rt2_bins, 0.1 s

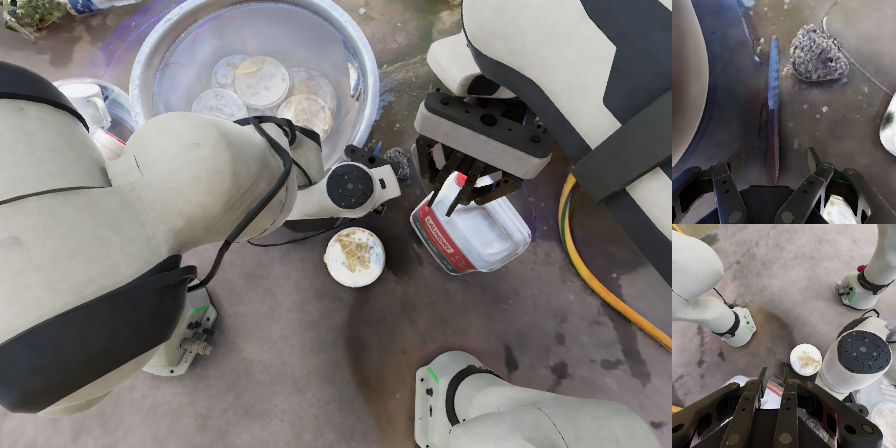R 283 -127 386, -50 4 -87, 25 96 -10, 24. L 356 -5 22, 22 -4 -97, -18 -98 0, 84. Camera 125 -16 851, 19 5 -98, 26 -96 0

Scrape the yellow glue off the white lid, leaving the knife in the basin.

0 128 128 128 128 128 127 185 128 128 128 128 128 128 11
